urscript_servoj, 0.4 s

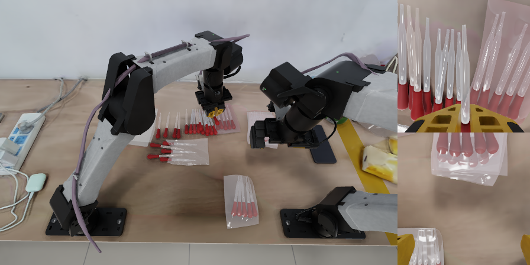R joints 36 70 53 -65 6 36, 181 -198 115, 17 -1 -99, 0 -100 1, 93. L joints -44 144 133 -80 4 -61, 339 -37 52, -4 -5 -100, 29 -96 3, 6. Camera -79 1 562, 55 2 -83, 1 -100 -2
servoj([0.6307, 1.2155, 0.9182, -1.1424, 0.1070, 0.6245]) # right
rq_move(3) # right
servoj([-0.7707, 2.5060, 2.3294, -1.3943, 0.0729, -1.0670]) # left
rq_move(240) # left

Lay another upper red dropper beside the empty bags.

rq_move(0) # right
servoj([-0.6768, 2.2082, 1.9839, -1.2562, 0.0347, -0.8637]) # left
rq_move(251) # left
